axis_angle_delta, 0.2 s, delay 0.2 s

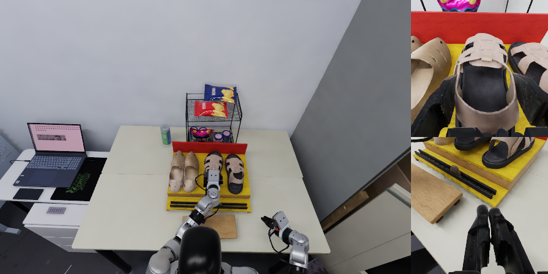R 258 -276 137, 66 59 -47, 66 -75 -2, 0. L 473 -34 148, 95 1 -32, 2 -100 3, 63. Camera -109 3 1065, 67 1 -74, 5 -100 3

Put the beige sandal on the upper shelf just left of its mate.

right position: 0.0 0.0 0.0; rotation: 0.16 -0.95 -0.25 0.1
left position: -0.1 -0.1 -1.8; rotation: -0.18 0.98 -0.06 1.2; gripper: 2.3
